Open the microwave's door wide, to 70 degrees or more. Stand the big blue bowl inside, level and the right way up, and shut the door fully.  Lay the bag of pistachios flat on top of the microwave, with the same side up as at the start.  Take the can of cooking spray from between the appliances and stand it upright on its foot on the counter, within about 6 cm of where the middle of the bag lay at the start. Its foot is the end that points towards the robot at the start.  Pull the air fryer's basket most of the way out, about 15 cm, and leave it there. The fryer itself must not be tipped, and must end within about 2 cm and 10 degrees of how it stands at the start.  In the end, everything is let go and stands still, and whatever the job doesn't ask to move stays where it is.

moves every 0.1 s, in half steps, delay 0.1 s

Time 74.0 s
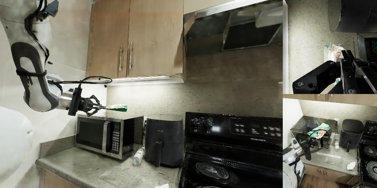C495 R445511427581514556488599492005e424437294

R475502607496488502496
R475504610496488502496
R473506613496488502496
R472502622498486503496
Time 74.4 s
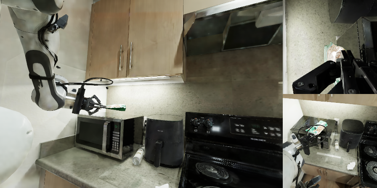C495 R441510439580515558488599491005e425439304

R476504608498488503496
R477506611498488503496
R475506614498488503496
R471506624496486502496
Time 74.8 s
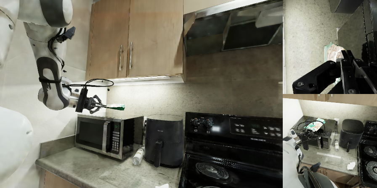C495 R438510450578516560487599490005e425441313

R476506605496488502496
R475508610496486502496
R475506614498486503496
R471504624499486502496
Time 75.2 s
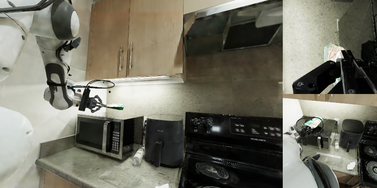C495 R435509461576517562487598489005e425445320

R477506604499488502496
R477516599496488502496
R476520594495488504496
R476520587495488504496
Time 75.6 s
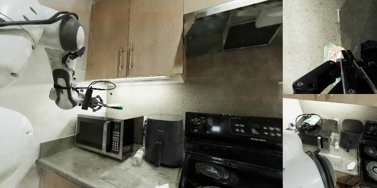C495 R433509473574519564485598487005e426450329

R480528573494488506496
R482536558493490507496
R485540545492492509496
R489532536493492507496
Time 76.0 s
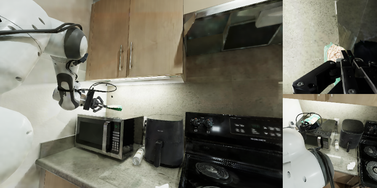C495 R431511480572522566484598485005e426453334

R492532528493494507496
R494530525492494509496
R494534520492494509496
R494534520492494509496
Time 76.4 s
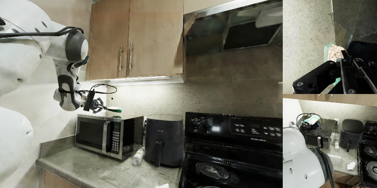C495 R430514482571525566482597483005e426455336

R494536520492494509496
R493532519492494509496
R493526519493496507496
R493520519496496507496
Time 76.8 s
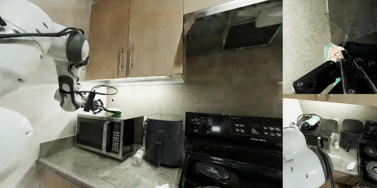C495 R430517482571528565480596481005e426455336

R493518519497494505496
R493518519497494505496
R494518517497494505496
R495518516495496504496
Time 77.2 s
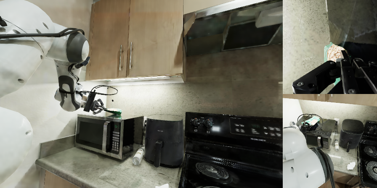C495 R430517483570529565479596480005e427455337

R495518511496496502496
R496518507
R496518502
R497516501
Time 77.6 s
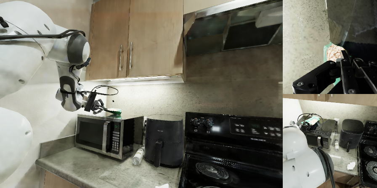C495 R430517484569530566479596480005e427456338

R498514499
R498514499
R499514497
R501512498
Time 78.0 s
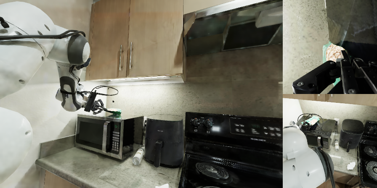C495 R430518485568530566478595479005e427456338

R501510498
R501510498
R499510497
R499508497
R499508497
R499508497
R499508497
R499508497
R499508497
R499508497
R499508497
R499508497
R499508497
R499508497499500502516
R499506497499500502516
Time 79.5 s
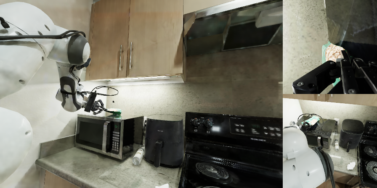C495 R429519485568530566478595479005e427456338

R502504497500502500514
R507482497504502498506
R504482498
R504482498
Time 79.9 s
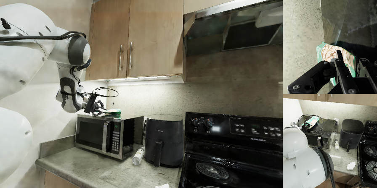C495 R429522485567533566477595477021e427457338

R504482498
R504482498
R504482498
R504482498
R504482498
R495484492497502505500
R486486484490500512500
R474492474478500524506
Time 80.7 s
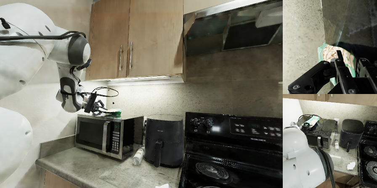C495 R430521484568533565477594477021e427456338

R463494465468498532506
R446490454468502536507
R436486445471506538500
R442488454479504529500
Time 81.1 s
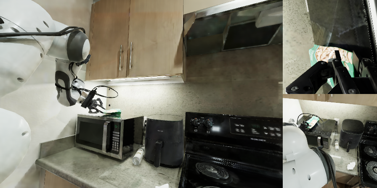C495 R425520478564551558462586466028e428454335

R444490446478508527500
R446494435477514528500
R457496442479514525500
R479498432481514526507
